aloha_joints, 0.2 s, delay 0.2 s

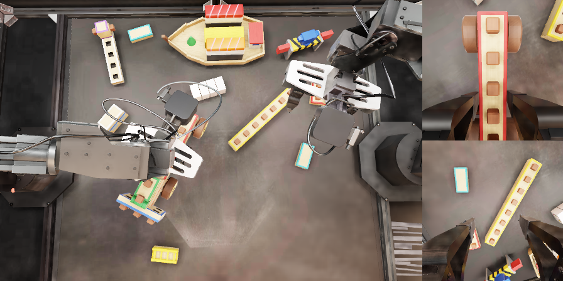R joints -24 -9 16 14 83 -98, 86 -172 202, -25 9 -97, 33 95 0, 54. L joints -3 4 18 14 65 -70, 26 99 121, 18 -10 -98, -46 -89 1, 31. Camera -29 15 697, 13 0 -99, -1 -100 0
[-0.051, 0.064, 0.312, 0.251, 1.140, -1.214, 0.53, -0.425, -0.152, 0.283, 0.241, 1.453, -1.708, 0.91]

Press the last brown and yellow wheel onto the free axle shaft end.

[-0.029, 0.157, 0.270, 0.288, 1.086, -1.372, 0.00, -0.425, -0.151, 0.284, 0.241, 1.453, -1.708, 0.91]
